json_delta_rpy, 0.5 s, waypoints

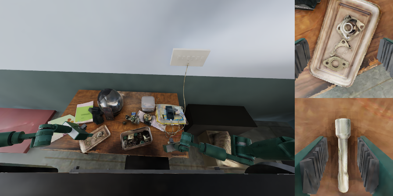R 242 -191 23, 26 6 -96, 20 -98 0, 31. L 303 461 154, 23 -13 -97, -52 -86 -1, 75. Base. Camera 61 -1 904, 61 0 -79, 0 -100 0

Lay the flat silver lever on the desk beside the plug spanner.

{"right": {"position": {"x": 2.8, "y": 10.8, "z": 32.9}, "rotation": {"roll": -0.9, "pitch": 0.9, "yaw": 0.9}}, "left": {"position": {"x": 0.1, "y": -0.1, "z": 0.0}, "grip": 0.95}}
